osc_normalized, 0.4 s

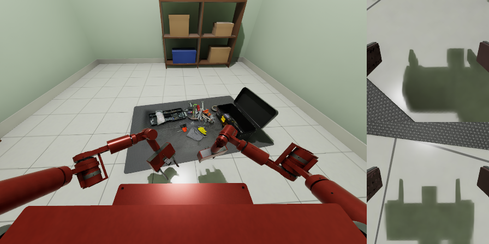R 487 -161 93, 20 6 -98, 32 -95 1, 94. L 407 68 87, -35 -43 -83, -78 63 0, 94. Base. Camera 112 1 822, 71 -1 -71, -1 -100 0

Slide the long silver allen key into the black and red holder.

[0.000, 0.000, 0.000, 0.000, 0.000, 0.000, -1.00, 0.000, 0.000, 0.000, 0.000, 0.000, 0.000, -1.00, 0.110, 0.064, -0.031]
